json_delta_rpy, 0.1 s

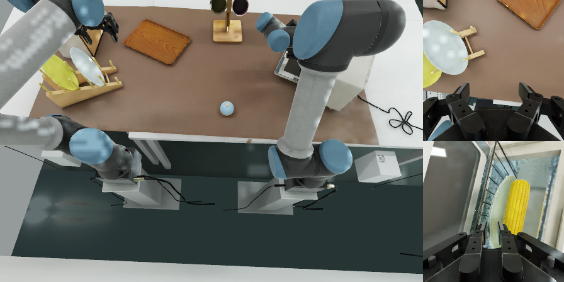R 531 -432 109, -9 -86 -51, 0 -51 86, 18. L 359 407 312, 0 0 -100, 14 -99 0, 80. Camera -242 6 897, 37 0 -93, 4 -100 2

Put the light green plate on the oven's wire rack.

{}
